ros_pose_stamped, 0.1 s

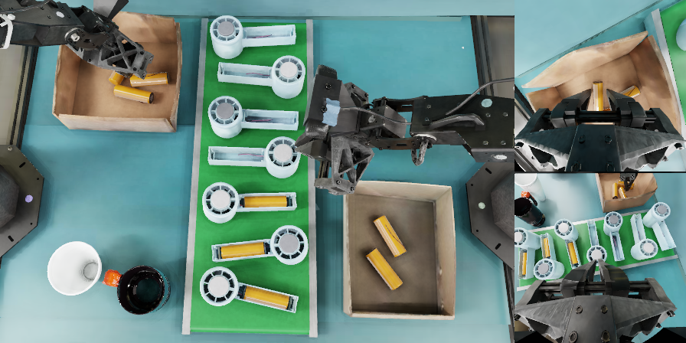R 71 -79 125, 12 63 -77, 98 -18 0, 0. L 273 246 23, 26 -12 -96, -41 -91 0, 34. Camera -156 -17 781, 27 1 -96, 2 -100 -1
right_pose: {position: {x: 0.0714, y: -0.0786, z: 0.1249}, orientation: {x: -0.723, y: -0.600, z: -0.262, w: 0.218}}
right_gripper: {position: 0.0000}
left_pose: {position: {x: 0.2725, y: 0.2462, z: 0.0233}, orientation: {x: 0.967, y: -0.209, z: 0.140, w: 0.031}}
left_gripper: {position: 0.0338}

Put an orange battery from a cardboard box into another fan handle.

right_pose: {position: {x: 0.0714, y: -0.0787, z: 0.1247}, orientation: {x: -0.723, y: -0.600, z: -0.263, w: 0.218}}
left_pose: {position: {x: 0.2722, y: 0.2472, z: 0.0203}, orientation: {x: 0.968, y: -0.207, z: 0.139, w: 0.031}}
left_gripper: {position: 0.0340}
